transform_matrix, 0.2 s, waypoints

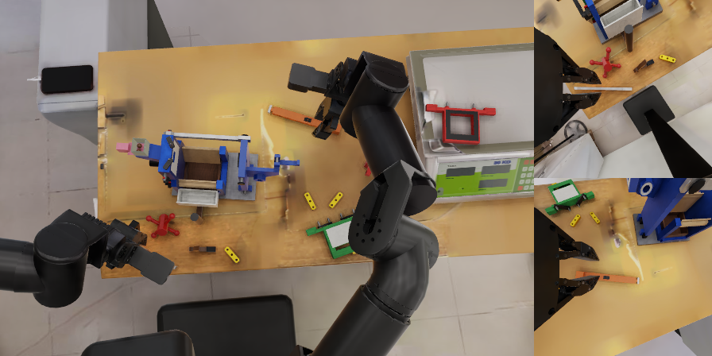R 553 -330 57, -4 22 -98, 96 -25 -10, 36. L 291 103 61, 1 1 -100, -85 53 0, 20. Camera 206 -187 1113, 21 -1 -98, -6 -100 0
right matrix: 0.267 0.963 -0.042 0.553 0.943 -0.252 0.217 -0.330 0.198 -0.098 -0.975 0.057; gripper: 0.036
left matrix: -0.528 -0.849 0.009 0.291 -0.849 0.528 0.015 0.103 -0.017 0.000 -1.000 0.061; gripper: 0.020

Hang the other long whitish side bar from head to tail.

right matrix: 0.289 0.957 -0.033 0.565 0.951 -0.283 0.125 -0.330 0.110 -0.067 -0.992 0.064; gripper: 0.035
left gripper: 0.021
